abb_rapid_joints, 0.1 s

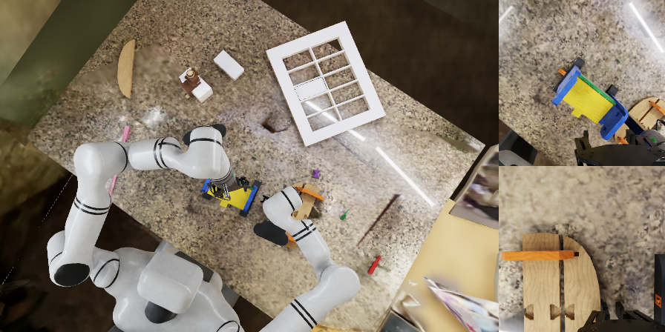R joints 70 81 -136 -81 -95 -85 57, 336 -128 12, 0 0 -100, -10 100 0, 16. L joints -105 -76 127 56 67 103 75, 306 -1 223, -12 -19 -98, 69 -73 6, 61. Camera 292 -54 1163, 10 5 -99, 48 -88 1
T_ROB_R: MoveAbsJ [70.0,81.1,-135.7,-80.8,-95.4,-84.8,56.5], vmax, fine, tool0;
T_ROB_R: g_MoveTo 15.8;
T_ROB_L: MoveAbsJ [-104.8,-75.7,127.0,56.2,66.5,102.6,74.8], vmax, fine, tool0;
T_ROB_L: g_MoveTo 61.4;

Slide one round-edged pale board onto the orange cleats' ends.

T_ROB_R: MoveAbsJ [69.1,80.1,-135.6,-81.5,-95.4,-84.7,56.0], vmax, fine, tool0;
T_ROB_R: g_MoveTo 15.5;
T_ROB_L: g_MoveTo 62.0;
